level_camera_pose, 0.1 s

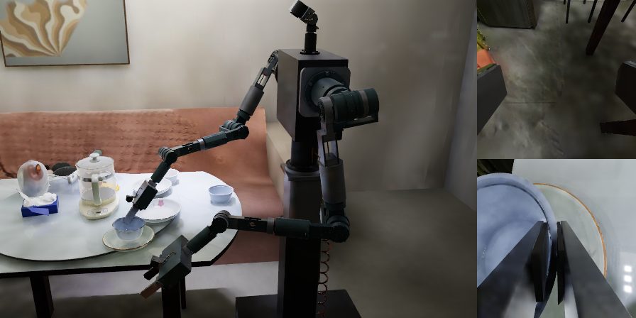R -414 780 1476, -56 74 -37, -27 25 93, 5. L -266 789 1093, -75 65 -7, -9 1 100, 80. Base. Head -10 55. Camera 852, 0 34 94, 100 0 0
R396695619444574463473525593005 L434697523425565493491501600080 B500500500 E500500

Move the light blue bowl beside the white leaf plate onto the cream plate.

R396700619444575464473525593000
